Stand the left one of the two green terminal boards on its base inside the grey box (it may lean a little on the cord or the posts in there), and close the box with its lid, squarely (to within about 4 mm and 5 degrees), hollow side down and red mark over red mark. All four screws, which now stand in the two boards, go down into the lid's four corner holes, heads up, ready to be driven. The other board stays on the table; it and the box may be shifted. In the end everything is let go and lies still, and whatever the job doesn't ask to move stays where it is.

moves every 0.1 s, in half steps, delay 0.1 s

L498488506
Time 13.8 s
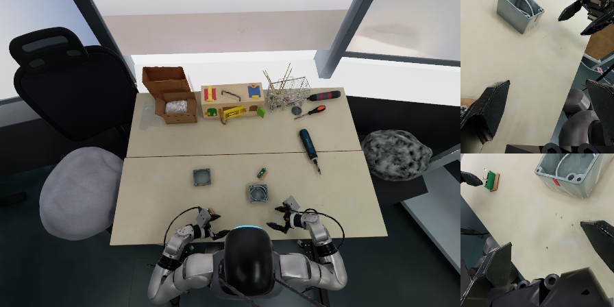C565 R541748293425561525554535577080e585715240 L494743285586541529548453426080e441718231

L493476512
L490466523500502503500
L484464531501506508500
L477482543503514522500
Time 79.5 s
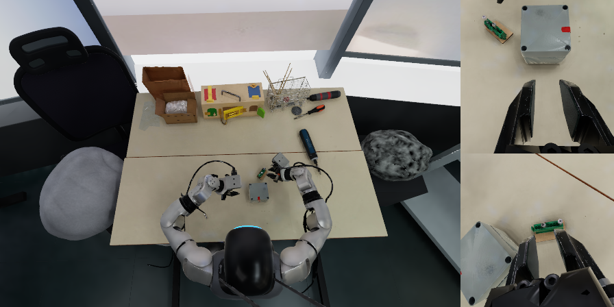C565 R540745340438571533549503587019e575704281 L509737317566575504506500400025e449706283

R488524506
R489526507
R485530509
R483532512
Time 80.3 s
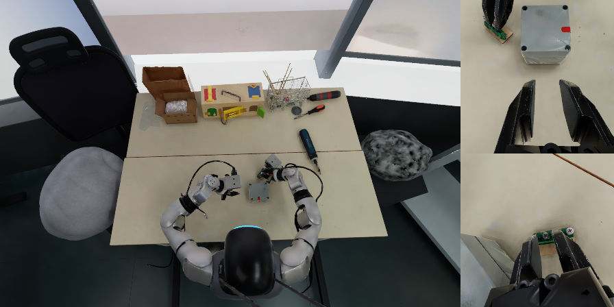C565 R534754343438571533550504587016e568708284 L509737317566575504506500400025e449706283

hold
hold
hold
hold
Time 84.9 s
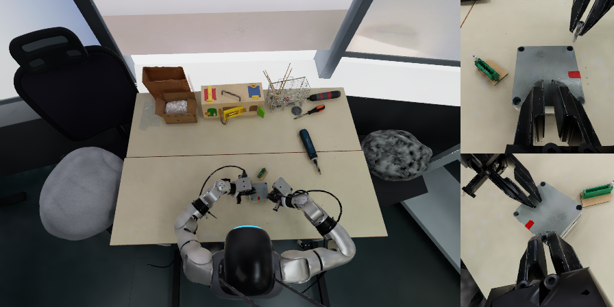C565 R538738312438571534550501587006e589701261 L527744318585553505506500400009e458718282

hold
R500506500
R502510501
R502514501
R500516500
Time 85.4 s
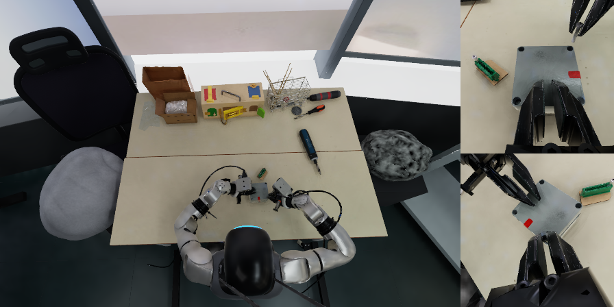C565 R538739312439571534550501587006e589702261 L527744318585553505506500400009e458718282

R499510502
R499504502
hold
hold
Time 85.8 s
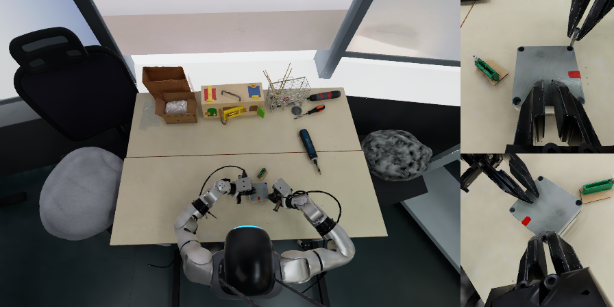C565 R538740312439571534550501587006e589702260 L527744318585553505506500400009e458718282

hold
R500506500
R500510500
R498512499
R498512499
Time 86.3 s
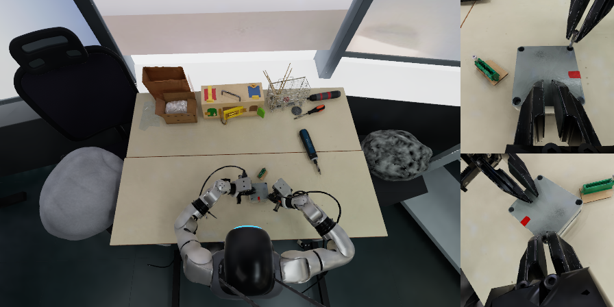C565 R538741312438571534550501587006e589703260 L527744318585553505506500400009e458718282

R500512500
R500512500
R500508500
R498504499
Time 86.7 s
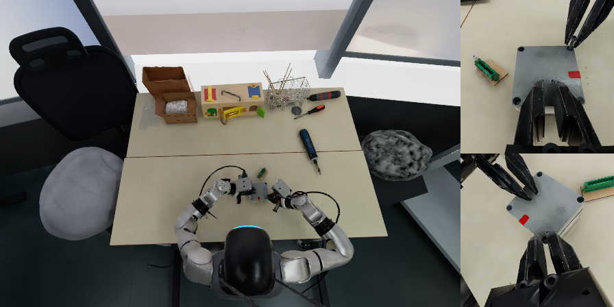C565 R538743312438571534549501587006e588704260 L527744318585553505506500400009e458718282

hold
hold
hold
R498502499498498499510
R500502497498498499510
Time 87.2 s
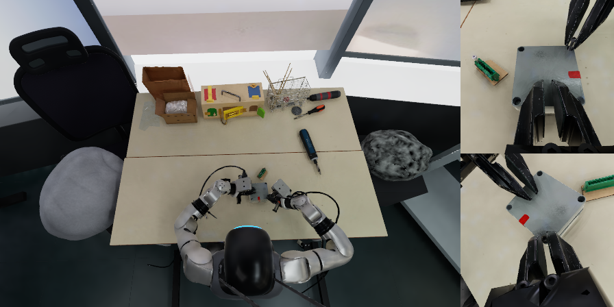C565 R538743312438571534549502587008e588704260 L527744318585553505506500400009e458718282

R500502500500500500506
hold
hold
hold
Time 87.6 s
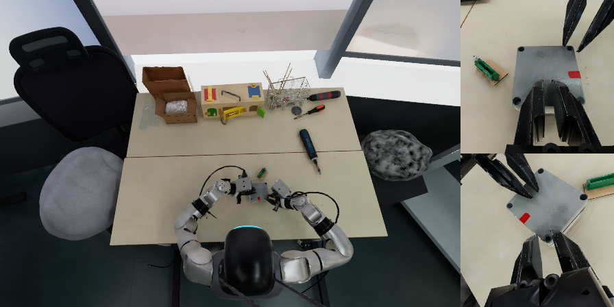C565 R538744312438571533549502587015e588704260 L527744318585553505506500400009e458718282

R507486498
R514476495
R514474505
R507478518499502502500
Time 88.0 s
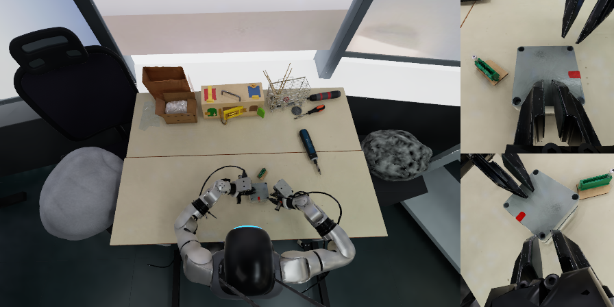C565 R540742312440572534550500587015e589703260 L527744318585553505506500400009e458718282

R510488553499508502500
R513500578496512502500
R518516605496512499500
R525530615494514495500
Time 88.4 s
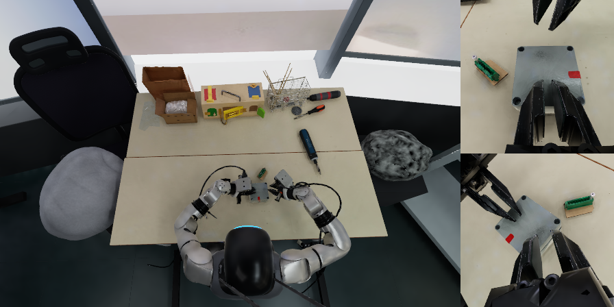C565 R540738323438569537552501585015e586703267 L527744318585553505506500400009e458718282

R524542602495510494500
R526546584496506495500
R523538558498504496500
R518524542
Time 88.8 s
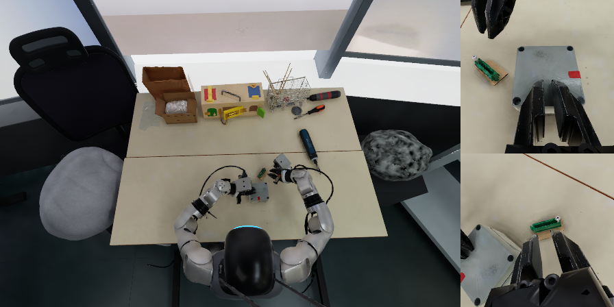C565 R542744341440570538556502583015e577706279 L527744318585553505506500400009e458718282

R513510523
R505502509
R500498503
R496494502
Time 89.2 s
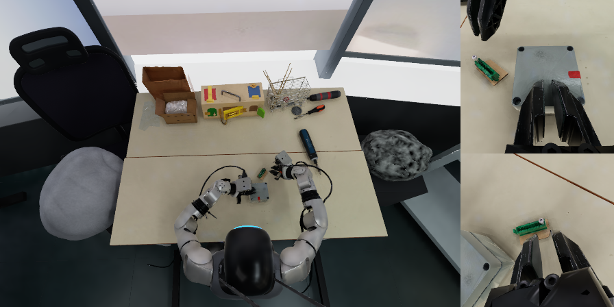C565 R544747344442571539558502582015e573706283 L527744318585553505506500400009e458718282

R496496502
R496496502
R496494502
R496496502
R498496503
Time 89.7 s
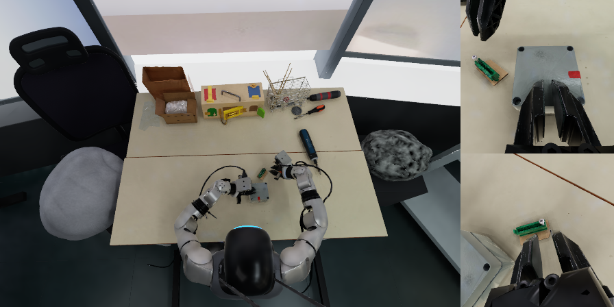C565 R544747344442571539557502582015e573706283 L527744318585553505506500400009e458718282

hold
hold
hold
hold
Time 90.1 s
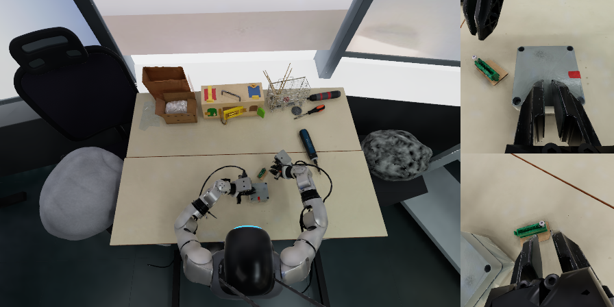C565 R544746345442571539557501582015e573705283 L527744318585553505506500400009e458718282

R496508502
R491514505
R485522509
R485524513
R486526515
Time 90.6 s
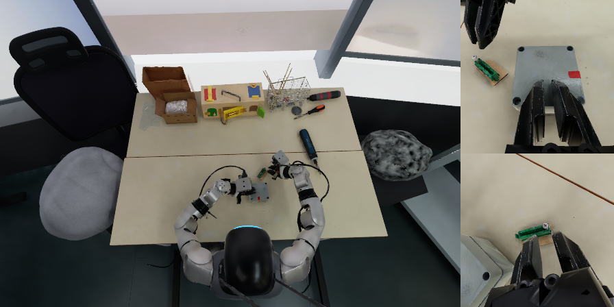C565 R540750346440571538556503583015e570707284 L527744318585553505506500400009e458718282

R486526515
R490522513
R491520511
R499512507
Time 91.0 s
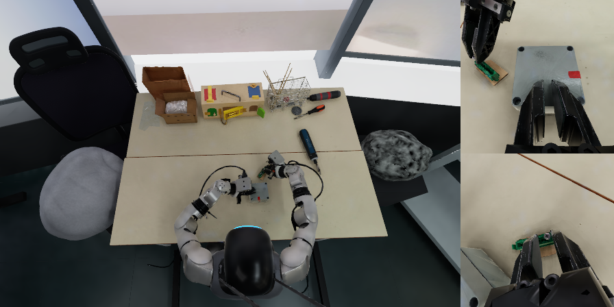C565 R538753348441571538556503583015e566708286 L527744318585553505506500400009e458718282

R503506502
hold
hold
hold
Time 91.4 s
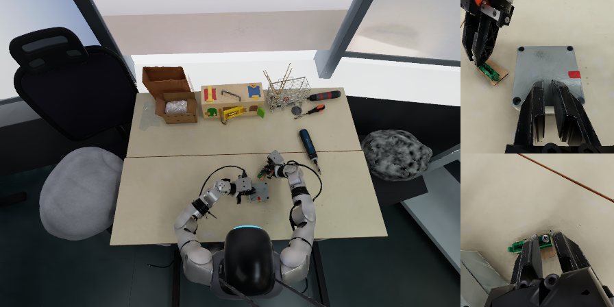C565 R538754348441571539557502582015e564708287 L527744318585553505506500400009e458718282

R500500500500498497491
R500500500500498497491
hold
hold
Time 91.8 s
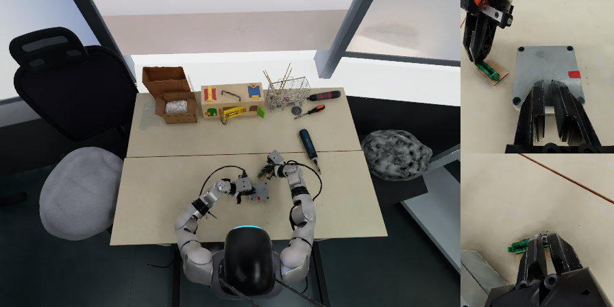C565 R538754348442572539556502583007e564708287 L527744318585553505506500400009e458718282

hold
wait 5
R500494500
R500488500
R500480500
